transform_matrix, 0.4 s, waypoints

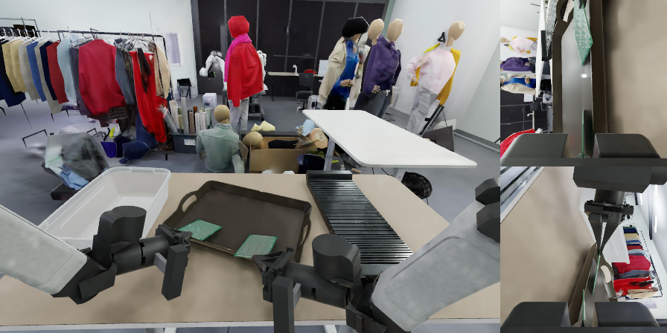R 347 -21 51, 44 86 -24, 39 6 92, 1. L 423 154 52, 62 -69 -39, -37 18 -91, 1. Camera -16 17 477, 89 -4 -46, -3 -100 3
right matrix: -0.811 0.385 0.440 0.347 0.499 0.065 0.864 -0.021 0.304 0.921 -0.245 0.051; gripper: 0.001
left matrix: -0.693 -0.372 0.617 0.423 -0.706 0.178 -0.685 0.154 0.145 -0.911 -0.386 0.052; gripper: 0.001

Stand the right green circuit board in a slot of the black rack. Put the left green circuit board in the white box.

right matrix: -0.809 0.392 0.438 0.347 0.500 0.067 0.864 -0.022 0.309 0.918 -0.250 0.098; gripper: 0.000
left matrix: -0.694 -0.373 0.616 0.422 -0.705 0.180 -0.685 0.155 0.144 -0.910 -0.388 0.099; gripper: 0.000
